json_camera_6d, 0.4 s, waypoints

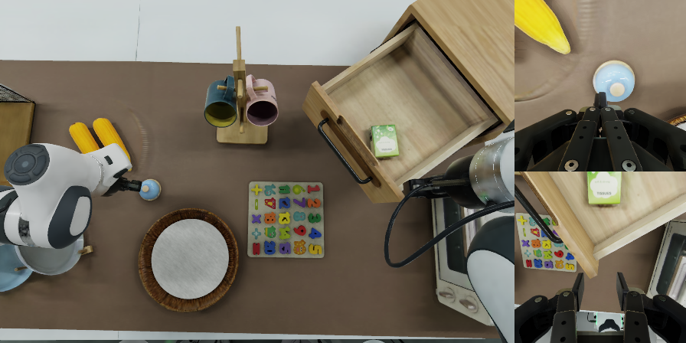R 301 36 513, -3 17 99, 100 -6 4, 40. L -353 41 775, 3 15 99, 99 15 -5, 0. Camera 859, 0 -15 -99
{"right": {"position": [0.301, 0.036, 0.513], "rotation": [-0.066, -0.983, 0.168, 0.997, -0.061, 0.037], "gripper": 0.040}, "left": {"position": [-0.353, 0.041, 0.775], "rotation": [0.151, -0.978, 0.147, 0.988, 0.145, -0.049], "gripper": 0.000}}

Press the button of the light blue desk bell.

{"right": {"position": [0.330, 0.016, 0.486], "rotation": [0.044, -0.986, 0.162, 0.999, 0.043, -0.010], "gripper": 0.040}, "left": {"position": [-0.352, 0.039, 0.775], "rotation": [0.166, -0.975, 0.150, 0.986, 0.164, -0.027], "gripper": 0.000}}
